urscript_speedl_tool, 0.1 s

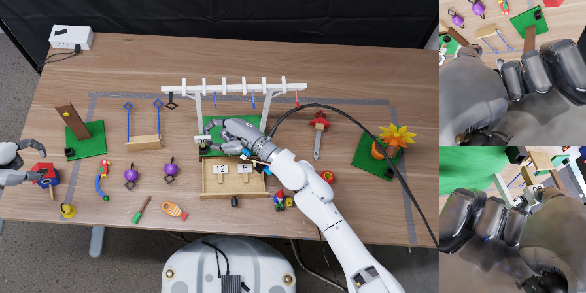R -39 995 505, -83 55 -4, 5 1 -100, 8, tips -42 -157 230, -39 -171 231, -20 -146 137, 1 -146 132, 19 -154 122. L -426 853 366, 51 85 13, -32 5 95, 33, tips -35 148 233, -34 190 234, -8 146 136, 12 148 131, 31 153 121. Camera 1133, 0 90 43, 100 0 0

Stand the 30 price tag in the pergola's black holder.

speedl(in_tool([0.018, 0.001, 0.009, 0.00, 0.00, 0.00]), a=5) # right
rq_move(255) # right
set_thumb([0.000, 0.000, 0.000]) # right
set_index([0.000, 0.000, 0.000]) # right
set_middle([0.000, 0.000, 0.000]) # right
set_ring([0.000, 0.000, 0.000]) # right
set_little([0.000, 0.000, 0.000]) # right
speedl(in_tool([0.000, 0.000, 0.000, 0.00, 0.00, 0.00]), a=5) # left
rq_move(160) # left
set_thumb([0.000, 0.000, 0.000]) # left
set_index([0.000, 0.000, 0.000]) # left
set_middle([0.000, 0.000, 0.000]) # left
set_ring([0.000, 0.000, 0.000]) # left
set_little([0.000, 0.000, 0.000]) # left
